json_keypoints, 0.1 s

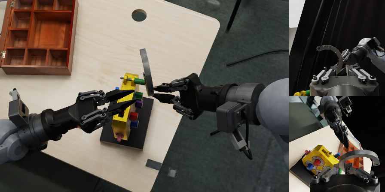R 415 146 261, 1 84 -54, 58 43 69, 13. L 375 182 285, 59 -76 26, -80 -53 27, 25. Camera 108 33 1015, 35 15 -92, 40 -92 0
{"right": {"points": [414.2, 45.3, 326.2, 405.7, 139.1, 250.0, 425.2, 153.5, 272.9]}, "left": {"points": [303.9, 273.3, 253.6, 357.1, 170.0, 291.2, 393.2, 194.0, 278.8]}}

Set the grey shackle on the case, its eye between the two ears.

{"right": {"points": [414.0, 45.2, 326.1, 409.5, 141.9, 254.6, 421.1, 150.6, 268.3]}, "left": {"points": [307.1, 269.4, 258.4, 359.8, 166.3, 297.7, 397.1, 191.0, 285.1]}}
